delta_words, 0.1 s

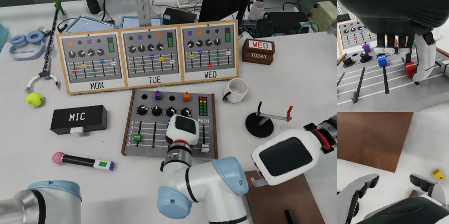R 307 629 89, 0 100 0, -93 0 -37, 51, tips 30 98 209, 31 162 208, 11 102 144, -14 105 142, -31 108 141. L 67 723 236, 0 100 -1, 7 1 100, 36, tips -30 95 213, -32 144 213, -14 98 148, 10 103 143, 26 109 141. Camera 779, 0 89 46, 100 0 0

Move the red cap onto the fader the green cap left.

R right 0 tipaway 0 open 2t500500500i500499500 L left 1 up 2 away 2 tipaway 0 close 20t501504498i501494498l500500500
